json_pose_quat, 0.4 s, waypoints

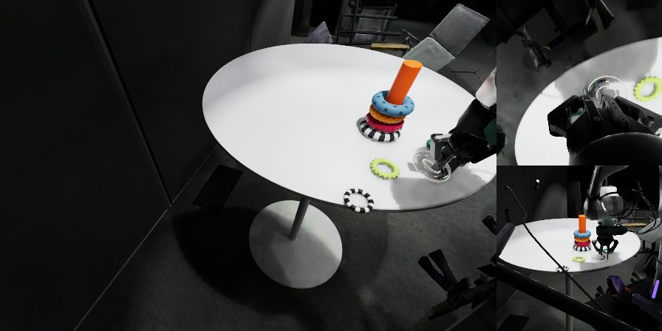R 416 -38 16, 0 0 -100, 52 85 0, 25. Camera 265 536 423, 62 -29 -73, -42 -91 1
{"arm": {"position": [0.416, -0.038, 0.016], "rotation": [0.000, -0.271, -0.963, -0.001], "gripper": 0.025}}

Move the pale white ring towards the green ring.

{"arm": {"position": [0.416, -0.038, 0.015], "rotation": [-0.001, -0.272, -0.962, -0.001], "gripper": 0.044}}
